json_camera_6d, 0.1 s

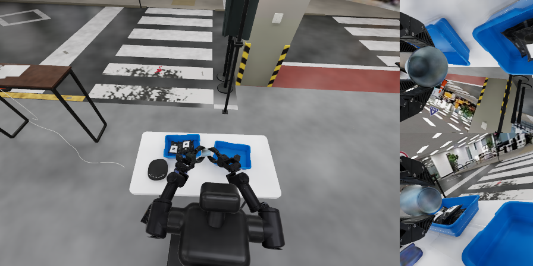R 72 152 1257, -62 -32 72, -5 93 36, 60. L 32 149 1261, 66 -25 71, 5 -93 -37, 77. Camera 1285, 3 -62 -79
{"right": {"position": [0.072, 0.152, 1.257], "rotation": [0.784, -0.188, 0.592, -0.053, 0.930, 0.365], "gripper": 0.060}, "left": {"position": [0.032, 0.149, 1.261], "rotation": [-0.747, -0.277, 0.605, 0.046, -0.928, -0.369], "gripper": 0.077}}

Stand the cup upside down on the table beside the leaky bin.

{"right": {"position": [0.072, 0.152, 1.257], "rotation": [0.785, -0.188, 0.591, -0.052, 0.930, 0.365], "gripper": 0.019}, "left": {"position": [0.032, 0.149, 1.260], "rotation": [-0.746, -0.278, 0.605, 0.047, -0.928, -0.369], "gripper": 0.098}}
